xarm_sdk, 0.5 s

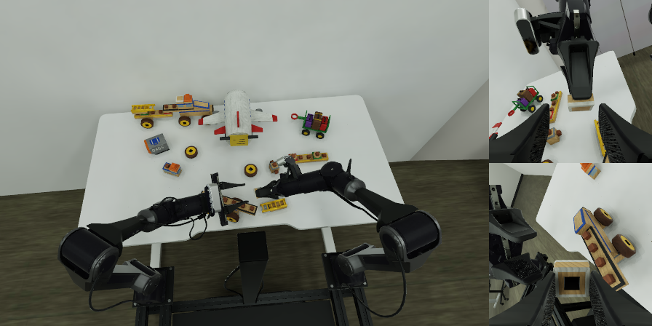R 213 -55 198, 8 85 -52, 43 -50 -75, 30. L 200 6 220, 24 -95 -18, -89 -14 -44, 45. Camera -145 19 1007, 50 -3 -87, -7 -100 -1
right.set_servo_cartesian([212.8, -54.6, 198.4, -124.4, -24.2, 10.3])
right.set_gripper_position(258)
left.set_servo_cartesian([200.4, 6.4, 220.1, -111.8, -61.4, -146.5])
left.set_gripper_position(382)

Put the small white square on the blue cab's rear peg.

right.set_servo_cartesian([207.6, -41.0, 216.7, -120.7, -26.3, 9.3])
right.set_gripper_position(0)
left.set_servo_cartesian([200.4, 6.5, 220.1, -111.9, -61.4, -146.6])
left.set_gripper_position(391)
